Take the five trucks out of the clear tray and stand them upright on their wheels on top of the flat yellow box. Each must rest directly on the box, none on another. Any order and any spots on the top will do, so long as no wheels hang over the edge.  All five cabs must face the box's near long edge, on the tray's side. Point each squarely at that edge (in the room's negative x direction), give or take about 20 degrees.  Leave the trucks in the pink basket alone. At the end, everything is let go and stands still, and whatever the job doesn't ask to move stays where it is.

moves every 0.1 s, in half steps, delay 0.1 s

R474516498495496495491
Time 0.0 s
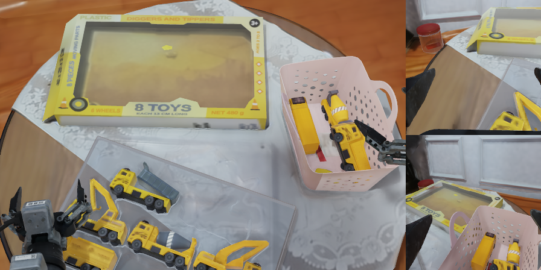C559 R567660362444523579581499558102e632672220 L431703347483528594598502517102e464694189

R448530496492490490491
R430532494492486488494e558464550
R456520496494492492500e557454537
R455528492492492490492
R444536494490490488492
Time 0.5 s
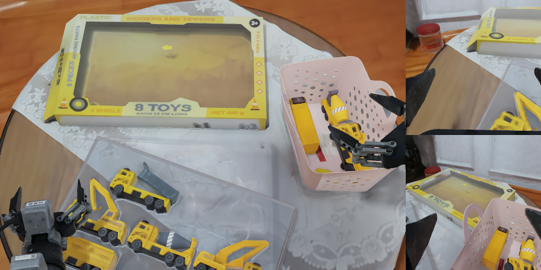C559 R557666361441532574578497563093e641667229 L431703347483528594598502517102e464694189

R430534492490486488494e546462578
R454520496495492493500e547452558
R456526494496492491491
R444536494490490488491
R433536495490486488494e526462602
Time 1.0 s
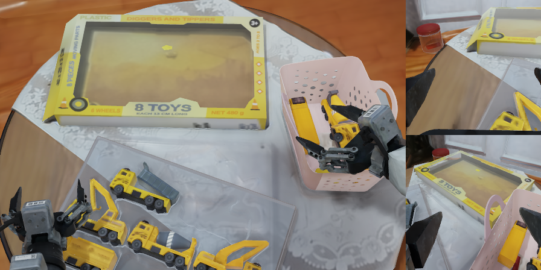C559 R543674360439543567572494569082e649660244 L431703347483528594598502517102e464694189

R457520499495492493500e528450576
R462526498494492490491
R446534496490490490491
R435534498490488488494e491478605
R457520499495492493500e503462579
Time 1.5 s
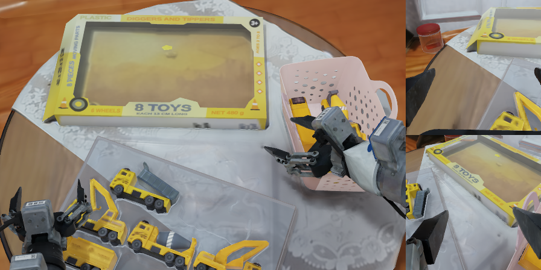C559 R530682359438553557565494576071e651655265 L431703347483528594598502517102e464694189

R461522501496492491491
R445534498492490488491
R437534498493488486494e473456613
R461522499496492491500e482458578
R462520504496492491491
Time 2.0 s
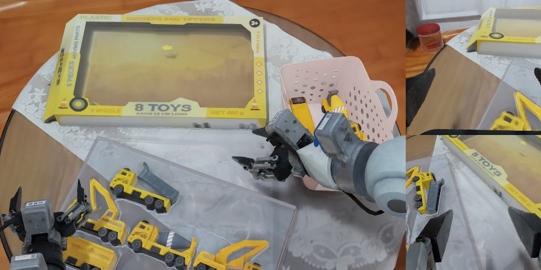C559 R517689358438562548558494581062e647647288 L431703347483528594598502517102e464694189

R449532501492490488491
R436534500491488486494e447458601
R462522504496494489500e464460570
R463520508498494491491
R449532501492490488491
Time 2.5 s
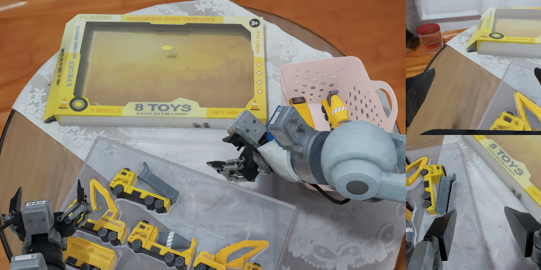C559 R505696357441570540551494586053e637639307 L431703347483528594598502517102e464694189

R437536498491488486494e428456582
R464522506496494491500
R465522509496494491491
R452534502492492488491e432464556
R441532499492488488494
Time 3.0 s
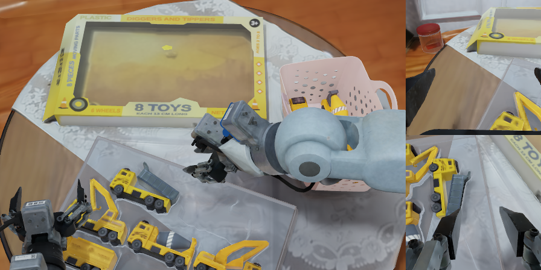C559 R493704356445578529544497590041e624633321 L431703347483528594598502517102e464694189

R464522506496492491500
R474520508498496491491e453470528
R472520504495496493491e451466528
R470516504497494493494
R480514508497496493500
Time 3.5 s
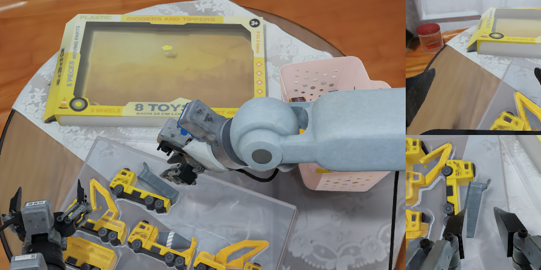C559 R482710355449583522537499593030e609625331 L431703347483528594598502517102e464694189

R483512502497498495500
R487510503498498498500e470460516
R489510502498498498500e468450515
R492506506501498494500
R491506504499498496500
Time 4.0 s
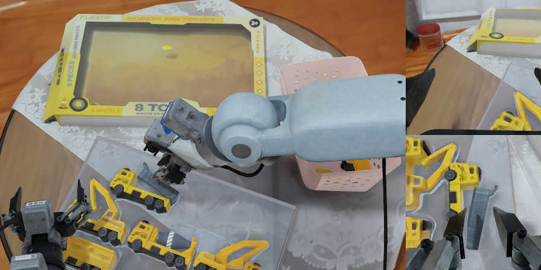C559 R478712355451585519535500594029e601619334 L431703347483528594598502517102e464694189

R489508502
R495506503e474458508
R498504500e478456507
R505500507
R503500503
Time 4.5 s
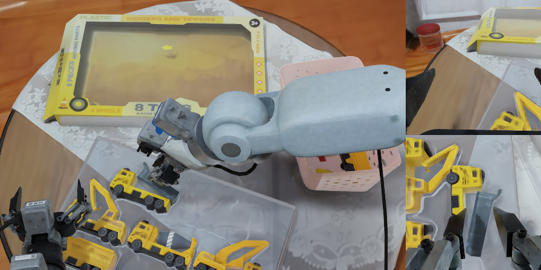C559 R476713355452586518534500594029e595613336 L431703347483528594598502517102e464694189

hold
hold
R484508490502498492500 L505490503494508499500
R468518480502496484500 L513478507489514495500
R457520474504494482500e405472511 L510460512491516496495
R459518483504496482500e404462507 L511460513491516496495e423488522
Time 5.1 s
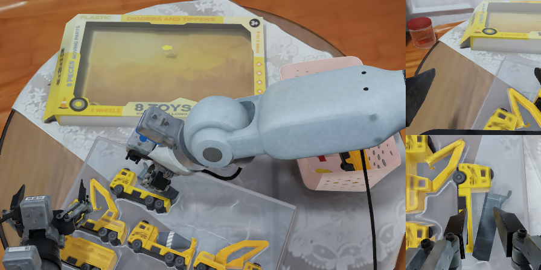C559 R472716352458589517533497594029e587613337 L433702348490535593599500510101e458694191

R475524494505498487500 L510464512490516498494e417484522
R487530503504500493500 L514466511490516498500
R499538504e464488498 L518466512489518495495
R499540504e464482498 L513464513491518496500e329412513
R504522509502498498471 L506470510487516501495
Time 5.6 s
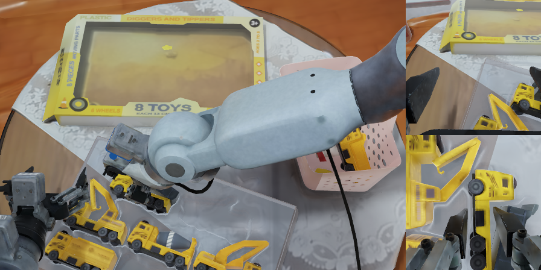C559 R466723349464592518531494595029e572608338 L437694350507544590600494496093e435686196

R505506507502500498471 L514478509486518499500
R500498502500500500482e484476496 L512474511488518499495
R500498502500500500484e482472496 L508474510488516497500
R501498504502500498484 L508474510488516497500
R501500504500500500484 L508474512488516497500e430404540
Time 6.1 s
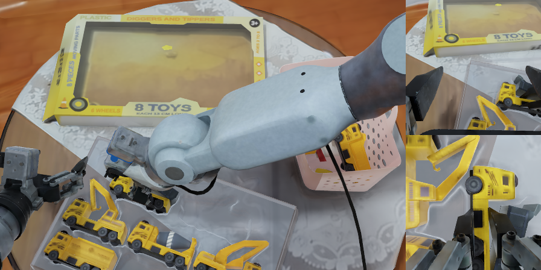C559 R467725350465592518531493595016e568604337 L441687352522553582598489481087e406663204

R498488500 L510474512488516497495e439404542
R500476500e491464494 L508474512488516499495
R500460502e494452492 L508476510488516497494
R500454502 L508474510488516497500
R504444499508492502490 L506476510486516497495e470406544
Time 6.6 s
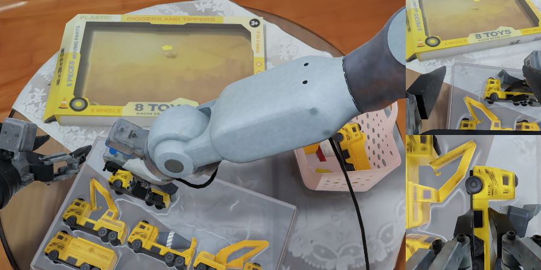C559 R467719351465592518531493595016e569599336 L445680355537560571593482467081e394642214

R508434500516484504490 L506474512486516497500
R513448499521478507490 L503474513488514497500
R517468496523474509490 L504478509488514497500
R528486492523472507490e527462490 L506480510488516497495
R526488494523472505490e525464489 L508480510488516497495
